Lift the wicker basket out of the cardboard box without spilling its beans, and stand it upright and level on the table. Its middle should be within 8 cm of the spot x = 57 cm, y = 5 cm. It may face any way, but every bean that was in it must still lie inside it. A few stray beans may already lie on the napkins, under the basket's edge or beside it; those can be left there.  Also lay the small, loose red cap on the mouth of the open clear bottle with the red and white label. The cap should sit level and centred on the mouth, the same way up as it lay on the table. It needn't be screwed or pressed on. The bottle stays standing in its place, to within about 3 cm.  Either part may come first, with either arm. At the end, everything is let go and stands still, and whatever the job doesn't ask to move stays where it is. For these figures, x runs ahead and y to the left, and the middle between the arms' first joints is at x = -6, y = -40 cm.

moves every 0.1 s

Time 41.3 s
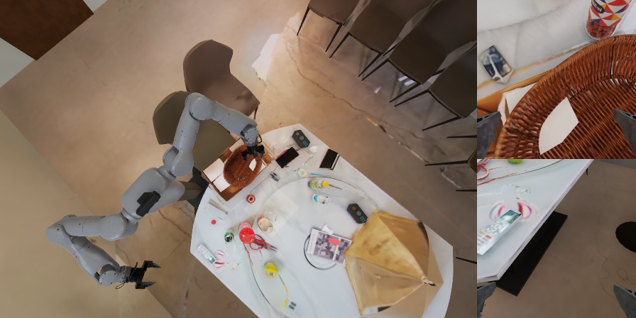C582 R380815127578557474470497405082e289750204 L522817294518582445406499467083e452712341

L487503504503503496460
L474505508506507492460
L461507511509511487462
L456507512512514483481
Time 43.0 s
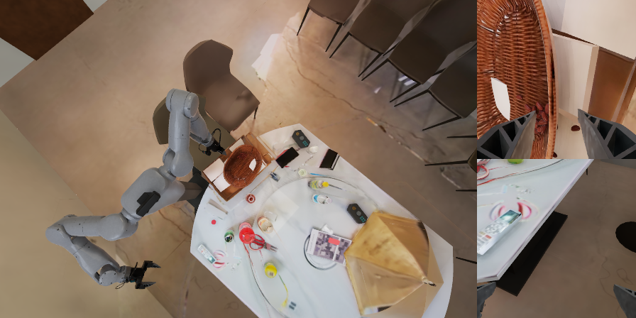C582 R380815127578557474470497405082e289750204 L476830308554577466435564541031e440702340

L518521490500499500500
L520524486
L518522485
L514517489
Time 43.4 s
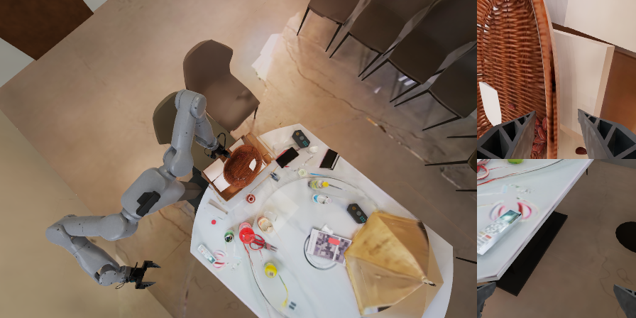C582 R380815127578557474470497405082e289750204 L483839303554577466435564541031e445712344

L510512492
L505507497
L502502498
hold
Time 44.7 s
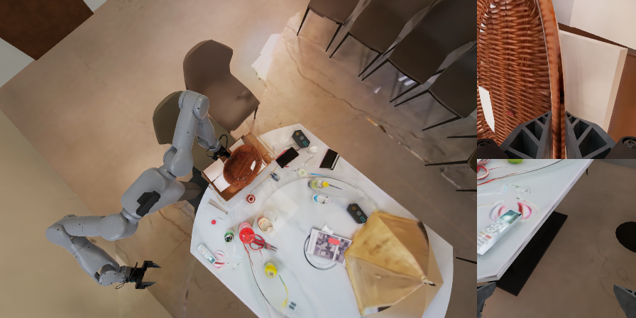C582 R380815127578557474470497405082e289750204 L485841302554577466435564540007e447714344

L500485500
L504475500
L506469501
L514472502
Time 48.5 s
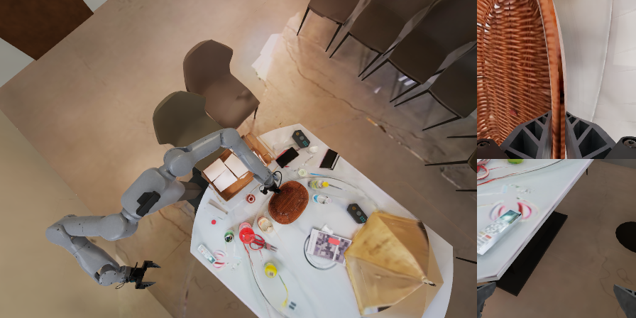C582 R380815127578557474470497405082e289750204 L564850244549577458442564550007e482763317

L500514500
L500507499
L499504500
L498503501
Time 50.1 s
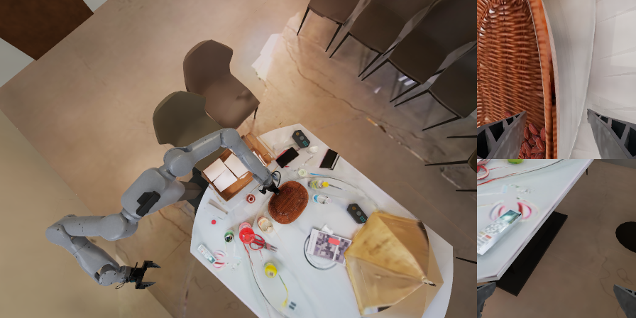C582 R380815127578557474470497405082e289750204 L562850245548577458442564550045e482762319

L485474514
L482477512
L470477514501501502500
L460476517502501504500
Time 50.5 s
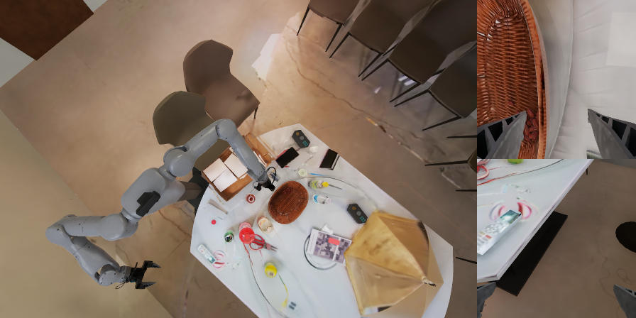C582 R380815127578557474470497405082e289750204 L551841251546579459440562551045e477751328

L451475517504503506500
L446475516505504508500
L443476512506504509500
L443477509506504509500
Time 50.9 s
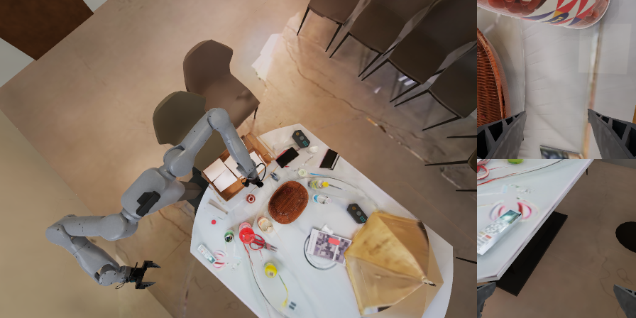C582 R380815127578557474470497405082e289750204 L528833257533587464436549559045e470738337

L442479501506504510500
L442482497507504510500
L443486484506505511500
L444490477506506511500
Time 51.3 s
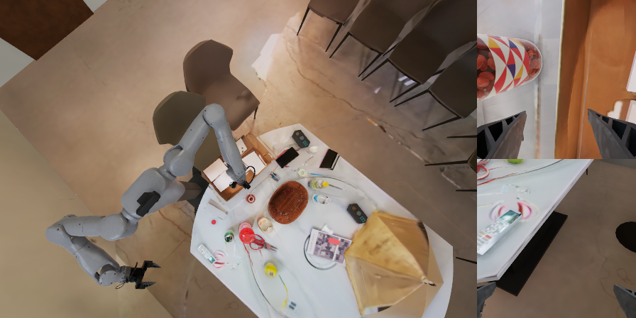C582 R380815127578557474470497405082e289750204 L503828256516595474432530567045e468735337

L449495463505506511500
L453500455506505511500
L459505446504506510500
L463507442503506510500
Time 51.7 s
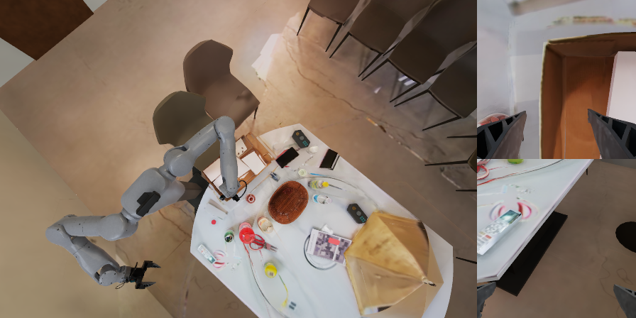C582 R380815127578557474470497405082e289750204 L484829240498599484434511574045e479752325

L465509443503504510500
L465510442503504509500
L465512444502503505500
L465514445501502503500
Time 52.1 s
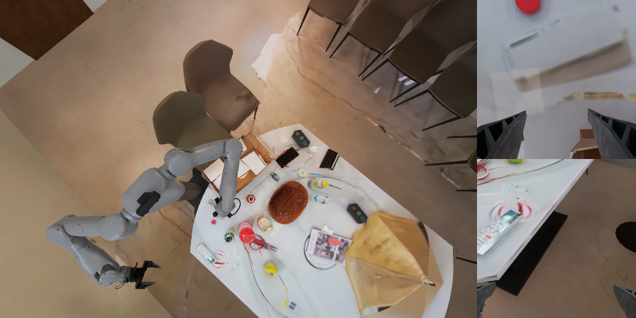C582 R380815127578557474470497405082e289750204 L470835218488599489436500577045e487768301

L463517450e507513443
L464520451e503511446
L473520461
L478519468
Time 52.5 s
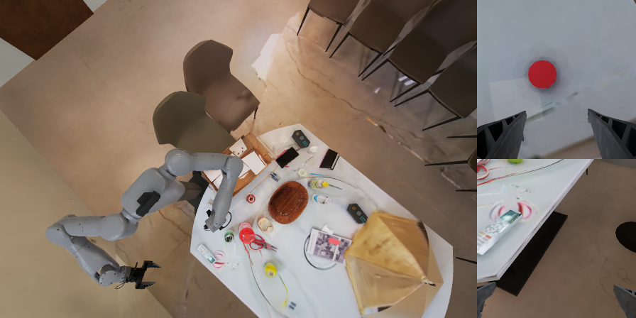C582 R380815127578557474470497405082e289750204 L457843200487599490437500577045e487774281

L490511482
L496503494
L502500499
hold
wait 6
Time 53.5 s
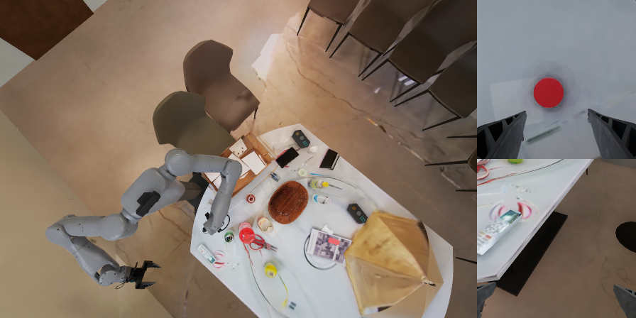C582 R380815127578557474470497405082e289750204 L455845197486599489437500577045e486777277

hold
L498513495
L497526491
L494528493
L494524495
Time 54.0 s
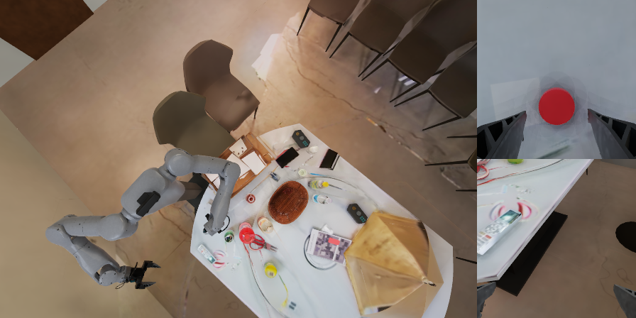C582 R380815127578557474470497405082e289750204 L455853194487599489436500577045e483780275

L496518497
L496514499
L498508499
L498503500
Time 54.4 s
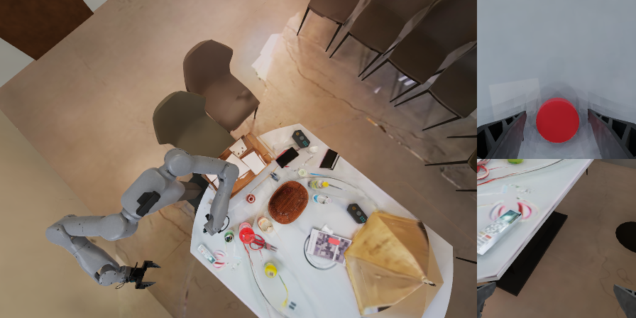C582 R380815127578557474470497405082e289750204 L454858194487599489436500577045e482783274

hold
hold
L499500500500500500470
L499500500500500500470
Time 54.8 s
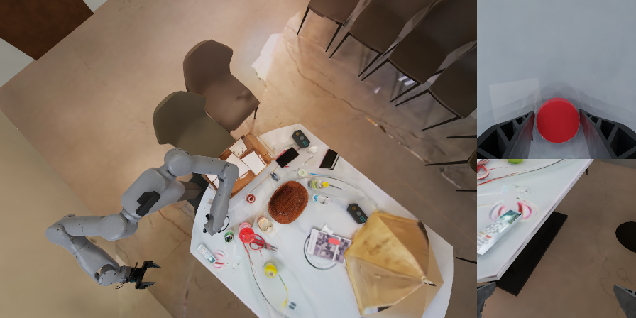C582 R380815127578557474470497405082e289750204 L454858194487599489436500577031e482783274

L499500500500500500482
L499500500500500500487
L499500500500500500487
L499500500500500500487
L501490501
L502481501
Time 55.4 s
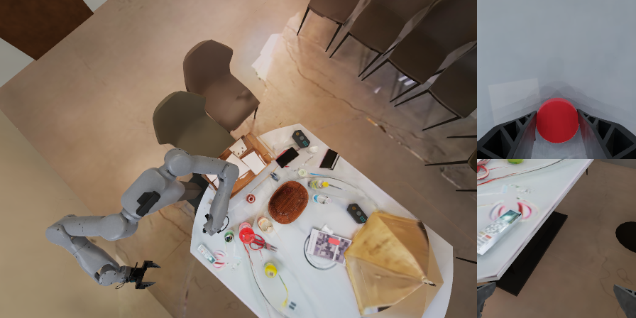C582 R380815127578557474470497405082e289750204 L453856194486599490437499577029e483781275

L514473507
L524469514
L535465519
L538463522
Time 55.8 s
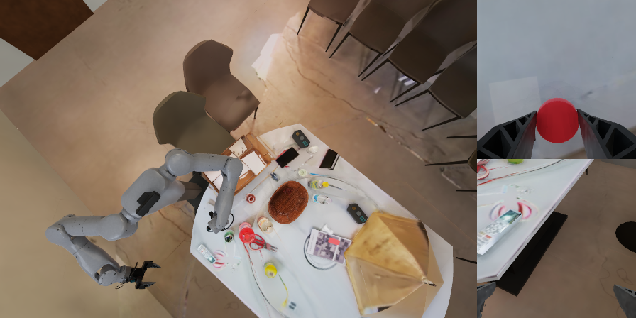C582 R380815127578557474470497405082e289750204 L463843201486598490437499578029e488773282

L541462524
L540463524e512463530
L540463524e510461529
L543463525
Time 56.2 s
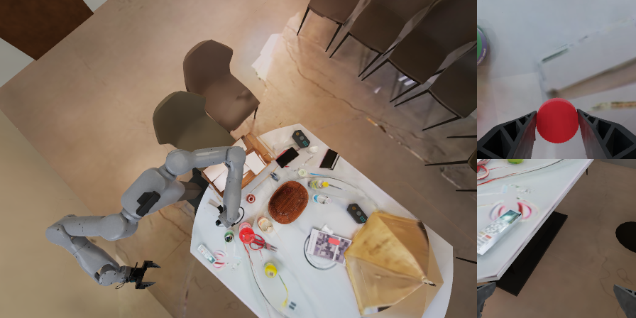C582 R380815127578557474470497405082e289750204 L478828211486598490437499578029e492760293

L541463525
L540463524
L541463524e499469524
L541463524e498469521
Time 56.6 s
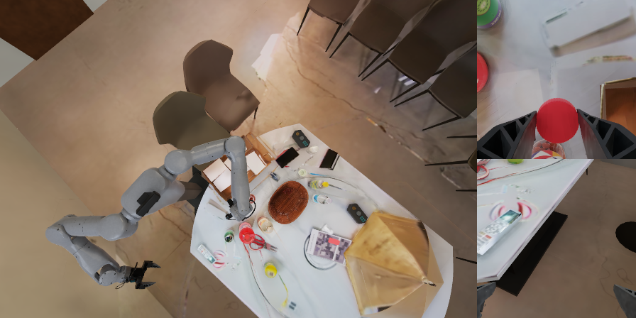C582 R380815127578557474470497405082e289750204 L493814221485598490437499578029e492750303

L544464526
L543466526
L545474528
L547482529
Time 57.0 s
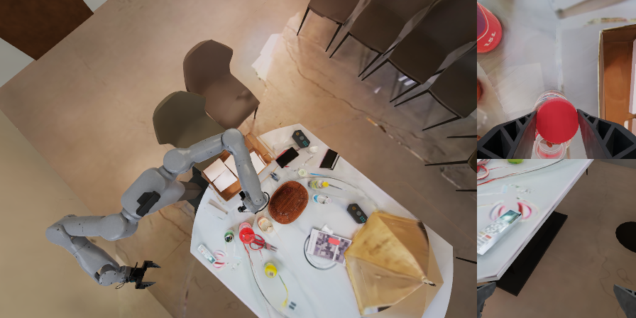C582 R380815127578557474470497405082e289750204 L510803231486598489438500578029e490742309

L541491526
L533496521
L517499512
L506499504
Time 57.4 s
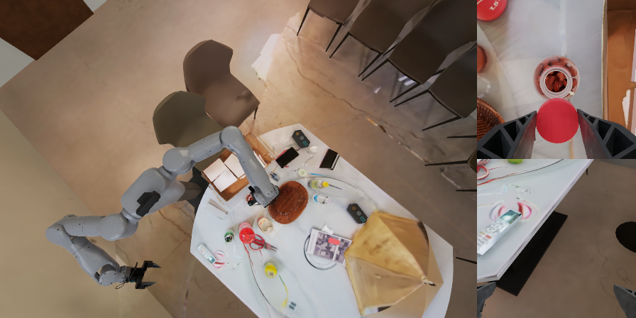C582 R380815127578557474470497405082e289750204 L521801238487599489436500577029e490738310

hold
hold
L494504496
L488509491
L487515490
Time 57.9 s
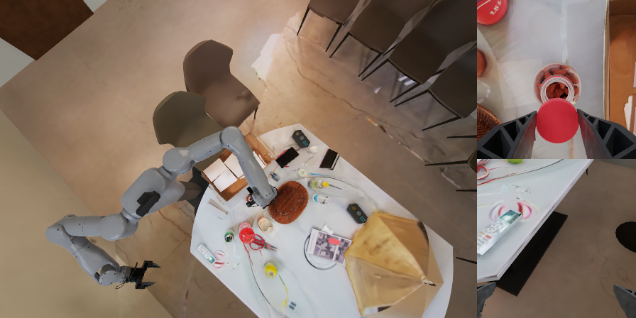C582 R380815127578557474470497405082e289750204 L519803236487599489436500577029e490739310

L489517492
L493514496e500495499
L497509499e500492499
L500505501
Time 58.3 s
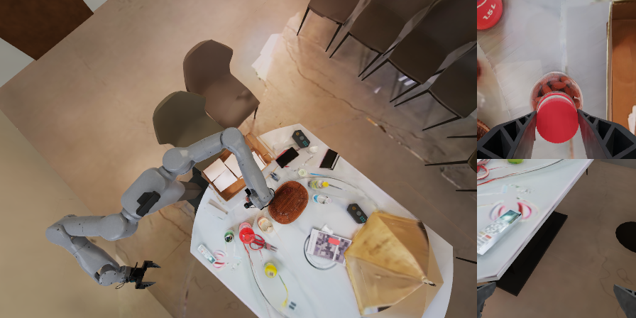C582 R380815127578557474470497405082e289750204 L516809234487599489436500577029e490738309

L500505500
L500503500
hold
hold
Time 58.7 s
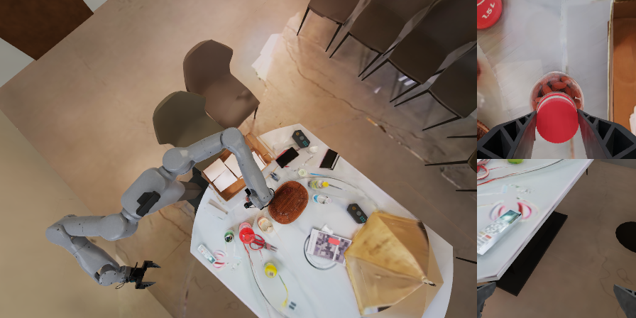C582 R380815127578557474470497405082e289750204 L516810234487599489436500577029e490738309

hold
L500500500500500500521
L499500500500500500521
L499500500500500500515
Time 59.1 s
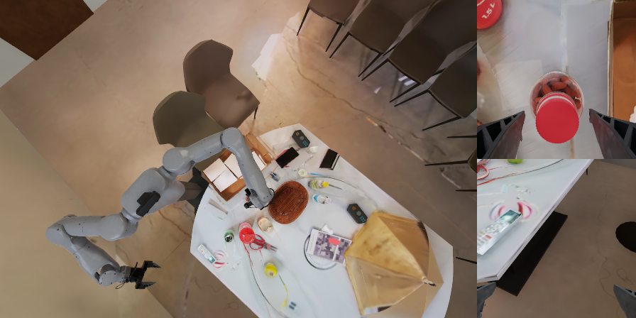C582 R380815127578557474470497405082e289750204 L516810234487599489436500577048e490738309

hold
hold
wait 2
L502491501
L503482502
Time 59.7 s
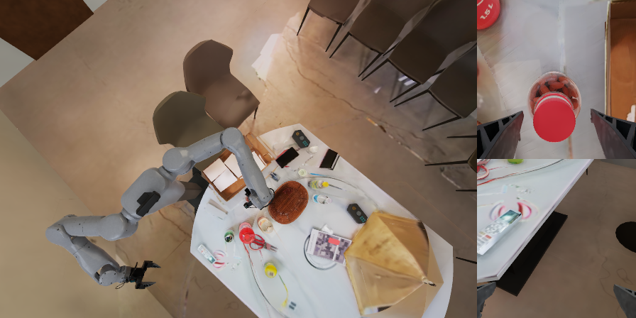C582 R380815127578557474470497405082e289750204 L516808235486599490437499577049e490737309

L505472502
L506467502
L506469502
L505474501e498483500
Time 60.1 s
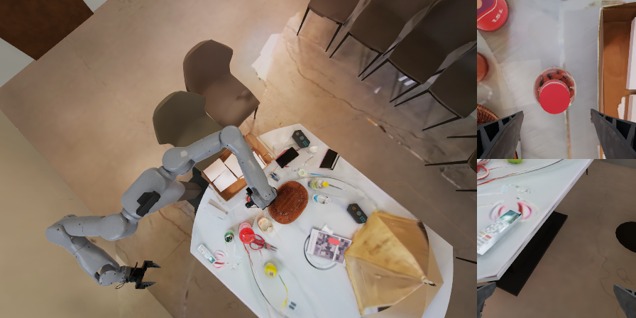C582 R380815127578557474470497405082e289750204 L517796236486598489436499577049e490734310

L503486501e498487500
L504494500
hold
hold
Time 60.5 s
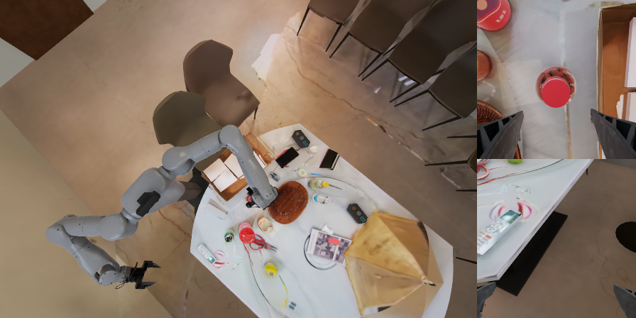C582 R380815127578557474470497405082e289750204 L518794236487599489436500577049e489731310

hold
hold
hold
hold
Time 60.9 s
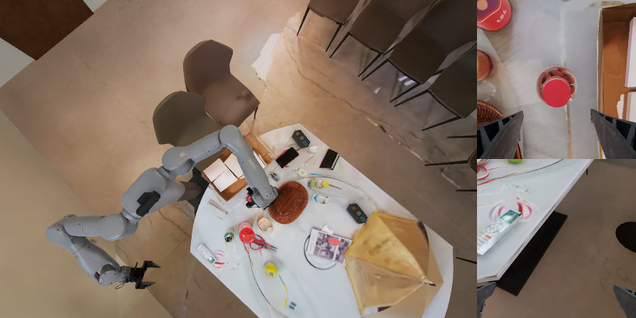C582 R380815127578557474470497405082e289750204 L518794236487599489436500577049e489731310

hold
hold
hold
hold
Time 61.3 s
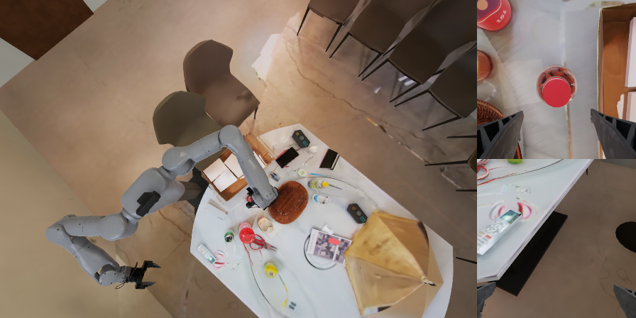C582 R380815127578557474470497405082e289750204 L518794236487599489436500577049e489731310

hold
hold
hold
hold
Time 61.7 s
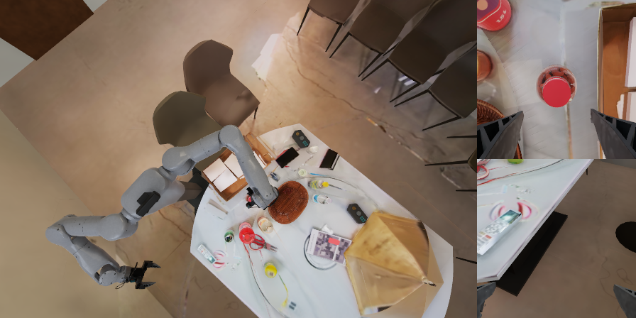C582 R380815127578557474470497405082e289750204 L518794236487599489436500577049e489731310

done
